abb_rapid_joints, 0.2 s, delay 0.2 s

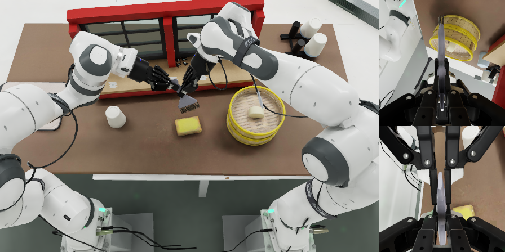R joints 21 -2 10 -113 42 104 -66, 365 14 251, -38 54 -76, 91 5 -42, 11. L joints -41 -19 11 -135 -65 118 80, 375 35 277, -15 -85 -50, 92 7 -39, 10. Camera -175 -22 1135, 42 1 -91, 0 -100 -1
T_ROB_R: MoveAbsJ [21.3,-2.1,10.2,-113.3,41.9,104.1,-66.1], vmax, fine, tool0;
T_ROB_R: g_MoveTo 10.5;
T_ROB_L: MoveAbsJ [-40.5,-18.7,11.5,-135.5,-64.8,117.5,80.0], vmax, fine, tool0;
T_ROB_L: g_MoveTo 10.4;

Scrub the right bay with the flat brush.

T_ROB_R: MoveAbsJ [20.9,-1.7,10.4,-112.7,41.3,103.8,-65.8], vmax, fine, tool0;
T_ROB_R: g_MoveTo 0.4;
T_ROB_L: MoveAbsJ [-39.7,-19.2,12.3,-135.1,-63.4,115.5,79.5], vmax, fine, tool0;
T_ROB_L: g_MoveTo 34.1;
